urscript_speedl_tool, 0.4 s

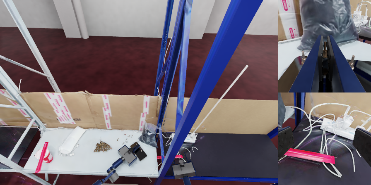R 349 1154 428, 2 37 93, 96 -27 9, 86. L 24 1233 539, 73 11 68, 68 -1 -73, 4. Camera 1281, 2 71 70, 100 -2 0

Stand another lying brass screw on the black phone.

speedl(in_tool([0.000, 0.000, 0.000, 0.00, 0.00, 0.00]), a=5) # right
rq_move(0) # right
speedl(in_tool([-0.024, 0.003, 0.001, 0.00, 0.01, 0.00]), a=5) # left
rq_move(255) # left
